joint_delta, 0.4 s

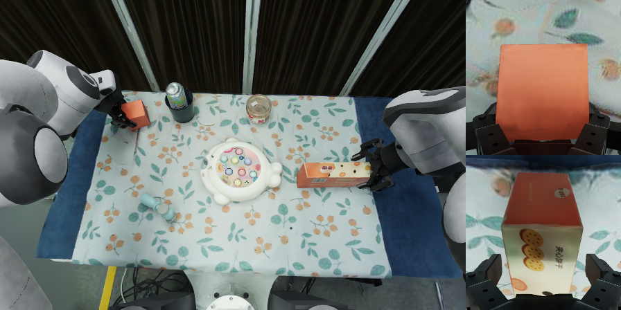R joints -7 16 -19 -137 38 132 -12, 425 -387 66, -1 43 -90, -100 -1 0, 78. L joints 8 39 4 -103 -38 138 68, 648 336 35, 12 -36 -93, -95 -32 0, 62. Camera 146 -23 824, 41 1 -91, 0 -100 -1

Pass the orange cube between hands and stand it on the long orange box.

R511435489491452461555507 L485439517481527456477460
